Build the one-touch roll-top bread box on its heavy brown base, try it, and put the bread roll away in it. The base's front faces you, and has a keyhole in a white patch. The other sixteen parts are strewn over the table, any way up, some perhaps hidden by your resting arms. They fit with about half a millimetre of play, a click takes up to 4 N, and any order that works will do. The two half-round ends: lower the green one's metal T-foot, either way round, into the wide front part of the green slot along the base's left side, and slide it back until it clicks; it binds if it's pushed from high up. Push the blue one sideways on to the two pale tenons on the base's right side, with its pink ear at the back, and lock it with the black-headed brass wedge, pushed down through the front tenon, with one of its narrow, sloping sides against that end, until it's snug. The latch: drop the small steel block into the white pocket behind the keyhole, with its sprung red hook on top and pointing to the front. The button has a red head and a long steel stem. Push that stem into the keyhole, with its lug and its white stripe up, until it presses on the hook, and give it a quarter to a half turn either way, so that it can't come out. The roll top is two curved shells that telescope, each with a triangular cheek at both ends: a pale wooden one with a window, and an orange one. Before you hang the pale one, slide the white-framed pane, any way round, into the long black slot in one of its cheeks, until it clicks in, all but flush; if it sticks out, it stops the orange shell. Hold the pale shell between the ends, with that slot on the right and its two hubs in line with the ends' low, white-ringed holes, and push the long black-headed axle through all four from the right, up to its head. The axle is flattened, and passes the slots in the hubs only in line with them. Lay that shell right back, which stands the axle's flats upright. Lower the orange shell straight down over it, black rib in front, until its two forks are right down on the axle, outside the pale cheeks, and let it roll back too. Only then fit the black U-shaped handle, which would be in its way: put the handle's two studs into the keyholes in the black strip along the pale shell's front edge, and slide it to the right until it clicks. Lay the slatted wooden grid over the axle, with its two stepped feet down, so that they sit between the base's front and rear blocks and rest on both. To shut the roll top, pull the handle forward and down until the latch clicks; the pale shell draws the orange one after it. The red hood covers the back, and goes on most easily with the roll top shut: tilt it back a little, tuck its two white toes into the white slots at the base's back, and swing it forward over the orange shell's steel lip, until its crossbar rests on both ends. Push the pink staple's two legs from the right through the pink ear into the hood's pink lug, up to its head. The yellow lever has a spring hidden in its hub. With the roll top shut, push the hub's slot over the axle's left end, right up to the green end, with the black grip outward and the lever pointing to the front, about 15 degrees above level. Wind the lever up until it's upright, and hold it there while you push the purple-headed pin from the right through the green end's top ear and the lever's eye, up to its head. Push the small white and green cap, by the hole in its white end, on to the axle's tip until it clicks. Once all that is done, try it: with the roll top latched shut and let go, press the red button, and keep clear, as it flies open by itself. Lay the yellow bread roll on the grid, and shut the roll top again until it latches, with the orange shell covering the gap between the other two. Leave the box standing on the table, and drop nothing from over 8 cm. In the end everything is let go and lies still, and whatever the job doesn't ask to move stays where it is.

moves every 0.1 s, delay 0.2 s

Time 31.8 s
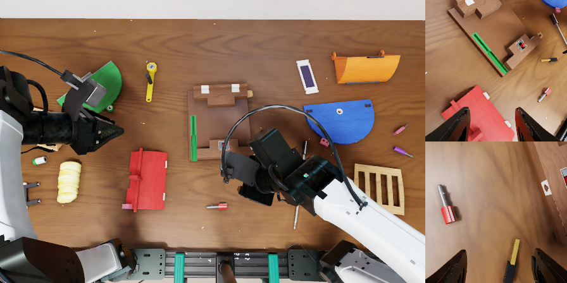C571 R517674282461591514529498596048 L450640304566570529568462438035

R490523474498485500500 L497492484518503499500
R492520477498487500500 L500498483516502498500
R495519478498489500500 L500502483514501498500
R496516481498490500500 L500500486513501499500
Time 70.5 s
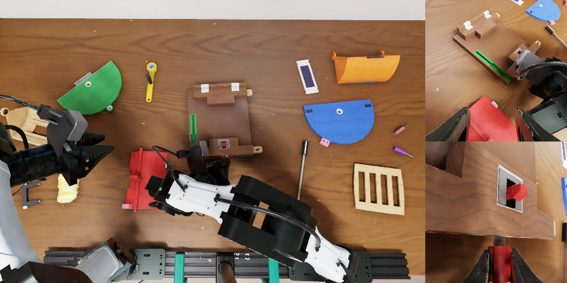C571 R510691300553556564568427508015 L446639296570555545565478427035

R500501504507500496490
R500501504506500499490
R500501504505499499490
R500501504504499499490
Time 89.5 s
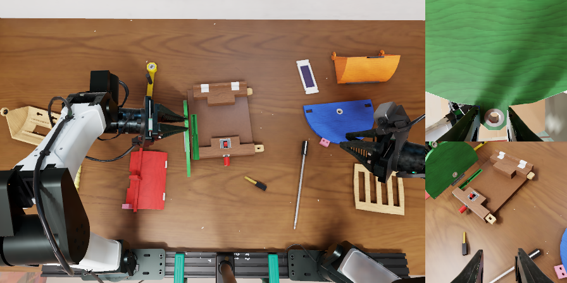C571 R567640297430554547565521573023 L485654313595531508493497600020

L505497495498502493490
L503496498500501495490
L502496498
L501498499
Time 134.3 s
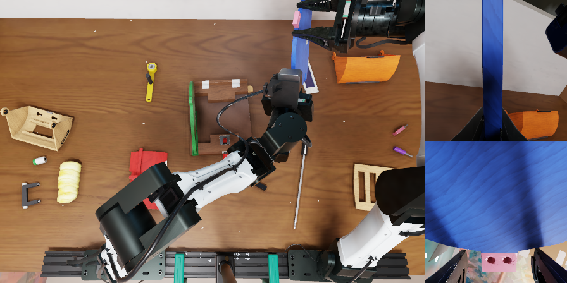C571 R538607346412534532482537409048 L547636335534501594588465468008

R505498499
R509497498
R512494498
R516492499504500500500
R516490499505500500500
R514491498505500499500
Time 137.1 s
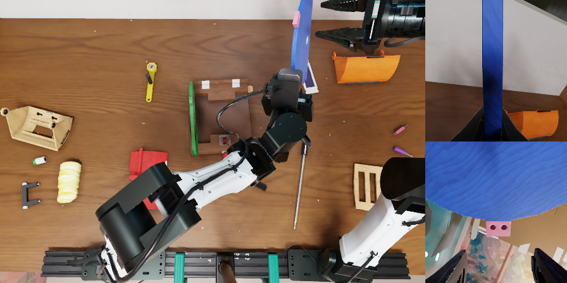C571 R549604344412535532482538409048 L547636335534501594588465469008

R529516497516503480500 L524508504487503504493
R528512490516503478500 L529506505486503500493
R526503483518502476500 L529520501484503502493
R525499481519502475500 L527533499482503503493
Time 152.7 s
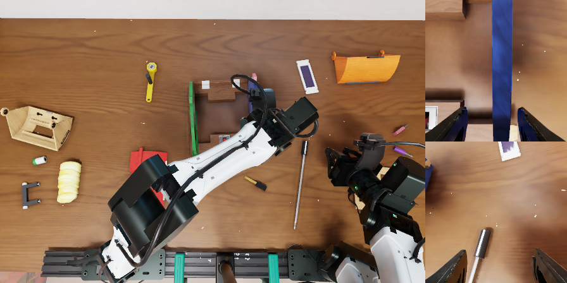C571 R577673302482558580597525504048 L528674319497586550600501505038

R468499486502477490500 L506463488502501497500
R469502488502477490500 L499452497502501496500
R472504489501479491500 L490446506502500496500
R474505489501481492500 L483449512502501497500
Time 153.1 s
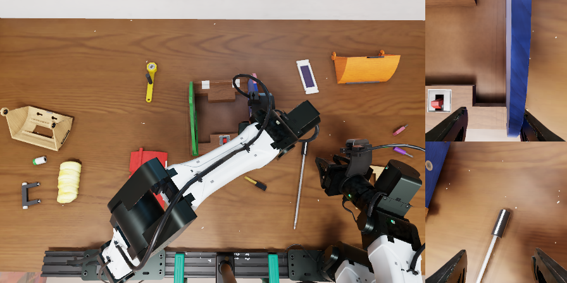C571 R570674297473562574596520518048 L526671315493588547600506505038

R483504491501486495500 L487464512502501498500
R484505491501487495500 L480473515500502499500
R481508489500485495500 L474477515498503501500
R477509486499483494500 L466475519497504502500
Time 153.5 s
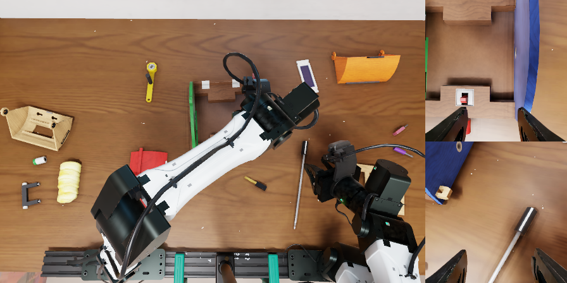C571 R563674295466563570593513533048 L522660316494588546600504506038

R483508488499487496500 L477475516500504500500
R485508488500487495500 L478477514500505499500
R483510487500486495500 L473480513498506500500
R480512484499484494500 L464481516497505501500
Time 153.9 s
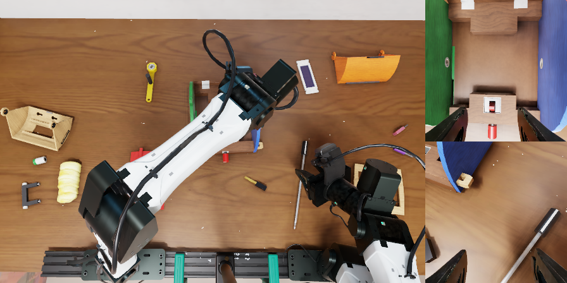C571 R557676292459565564588509547048 L511656321491590542600508506038

R486511487499488495500 L474483514499505500500
R488513486499488495500 L475483513499506499500
R486515484498487494500 L472485512498507499500
R483518481498485493500 L463484514497506500500
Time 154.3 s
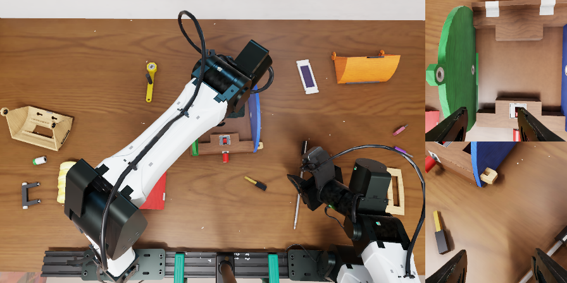C571 R552676290454567559581504559048 L501654325489592537599510504038

R489517484497489495500 L472485510499506500500
R490520483497489495500 L474487509500507499500
R488522480496487494500 L471488508499507499500
R485524478497485493500 L462490509498507499500
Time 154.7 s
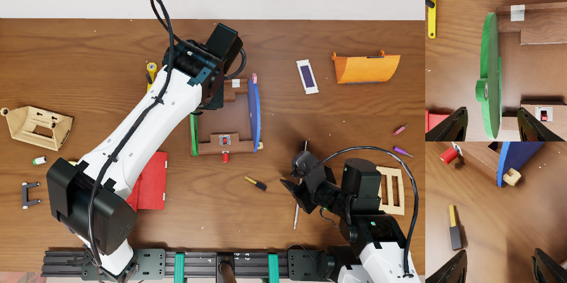C571 R547677287450568553572500569048 L490652328489594533599511502038

R491520482497489494500 L470494506498506500500
R492521484497490495500 L471497503497507500500
R491522485497490495500 L468499501496507499500
R489524483497489494500 L459499501496507499500
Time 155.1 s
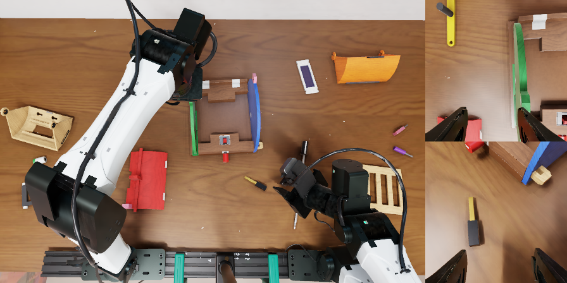C571 R542680284446571546563497578048 L479650332491595531600510499038

R494521484497492495500 L469499499497506499500
R496521488497495496500 L472499497497508499500
R496522492498497497500 L469501497497508498500
R494525492496497497500 L460502497497508498500
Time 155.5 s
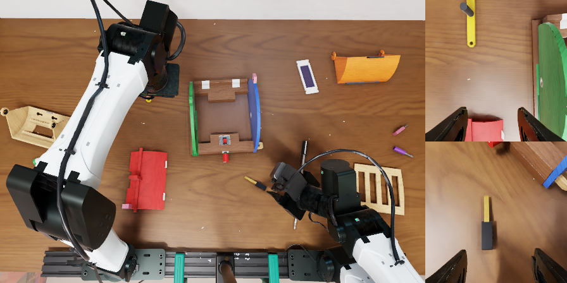C571 R538683282444572541555494584048 L467650334492596528600509497038

R498523490495499497500 L470501497498507499500
R502519488495500498500 L473501496499508498500
R504515488495501498500 L471502495499508497500
R503512489496500499500 L462502495499508497500
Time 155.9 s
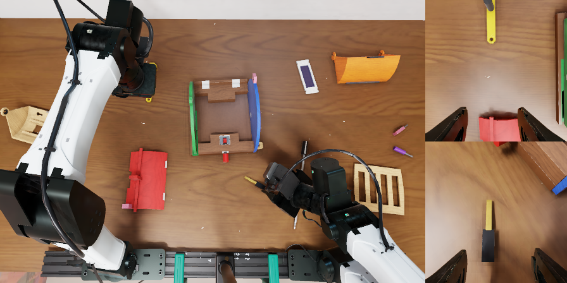C571 R536687283444573540552493585048 L456651334494597525600507494038

R503511490496500499500 L472500497501507498500
R503511490496500499500 L474501496501508498500
R502509492497500499500 L472502494502509497500
R501506494 L463503493502508496500
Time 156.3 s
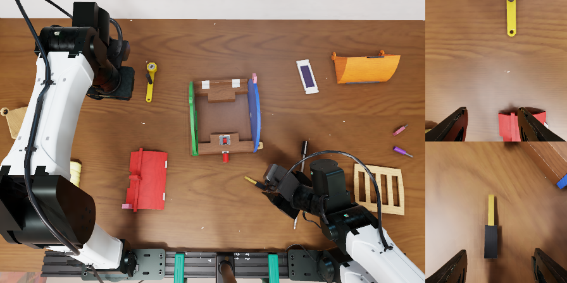C571 R536688283445574539552494585048 L445652332496597522600505492038

R501503497 L473502494502507497500
R500502498 L476502494503508497500
R500501499 L473504492503509497500
L465505489504508497500
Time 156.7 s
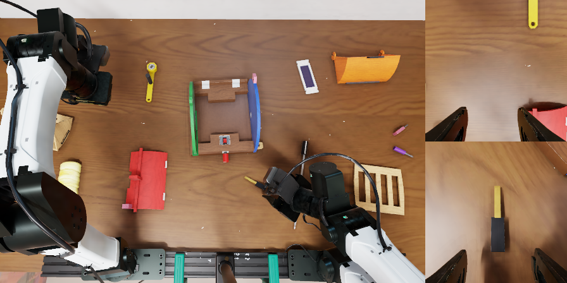C571 R537690281445575537552496585048 L433654330500598522599502489038

L474503492503507498500
L477503491504508498500
L475505490505509497500
L467508486505508497500
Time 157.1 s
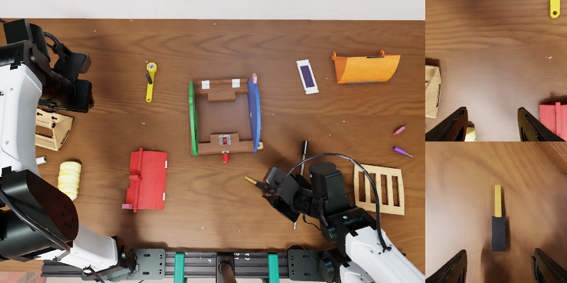C571 R537690281445575537552496585048 L422656327503597523599500486038

L477505490505508498500
L479505490506509498500
L477508489507509498500
L469510484507508498500
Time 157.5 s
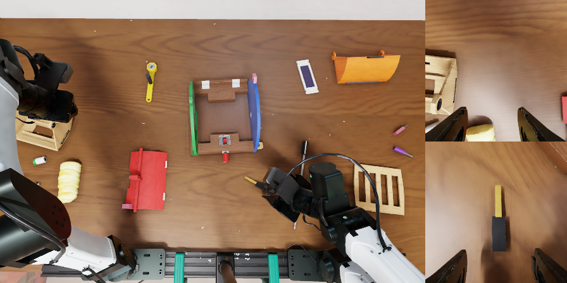C571 R537690280445575537552496585048 L412659323506597525599498483038

L479507488506507499500
L482510489507508500500
L480514488507508500500
L476517484507507499500
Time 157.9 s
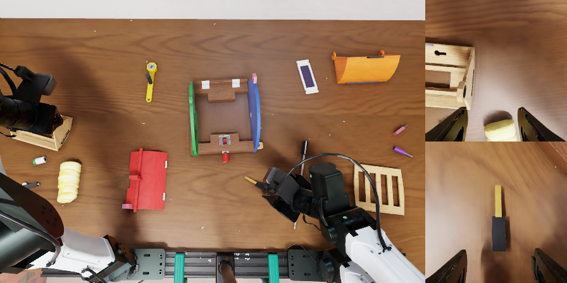C571 R537690280445575537552496585048 L402663319508595530598498480038

L482511488506506499500
L490515493505507499500
L494519497505507499500
L495522496504505498500
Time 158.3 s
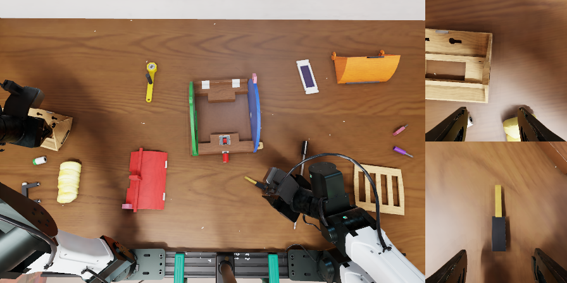C571 R537690280445575537552496585048 L394667314508594534598500479038

L495522495503504498500
L498520496502504497500
L501519499501504497500
L503518502500503497500
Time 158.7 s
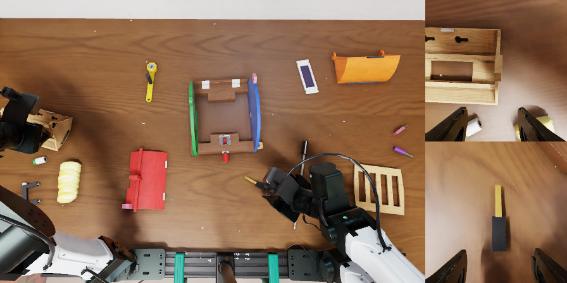C571 R537690280445575537552496585048 L391670313507592538597503476038

L504518503500503497500
L505518503500503497500
L506518503500503497500
L507517503500503497500
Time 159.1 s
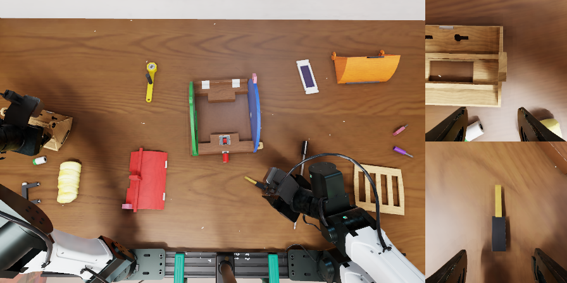C571 R537690280445575537552496585048 L390674313507592538597503475038

L506515502500502496500
L506513501500502496500
L506511502500502497500
L506510502500502497500
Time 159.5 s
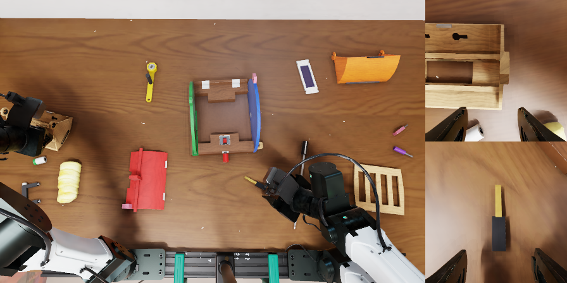C571 R537690280445575537552496585048 L390676313507592538597503474038

L506510502500502497500
L506510501500502497500
L506508501500502497500
L504504501
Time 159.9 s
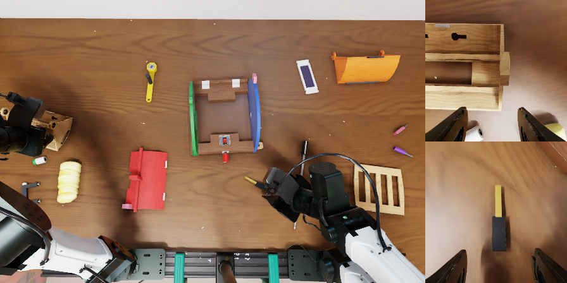C571 R537690280445575537552496585048 L390677313508592538597502474038

L503501502
L502500502
hold
hold
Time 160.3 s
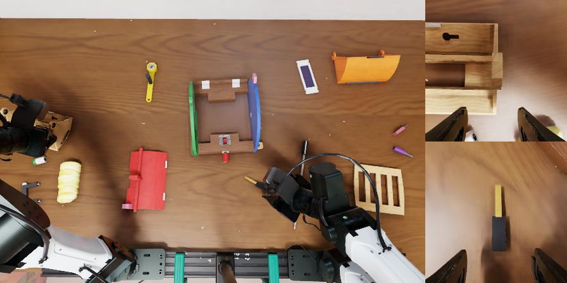C571 R537690280445575537552496585048 L391678313511592538596500474038

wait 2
R498502501499500500500
R497504503498500500500
R497504504
R498502503
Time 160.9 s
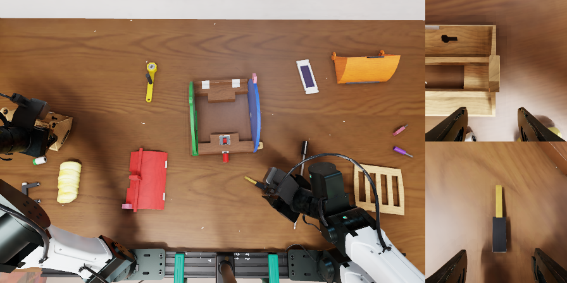C571 R536690281445575537552496586048 L392678314511592538596500473038

R498499503
R498497504
R499497504
R499497504
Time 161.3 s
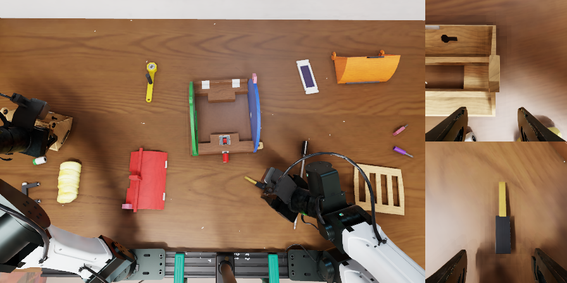C571 R536692280445576535552498586048 L392678314511592538596500473038

R499497504
R500498503
R500498503
R499498503
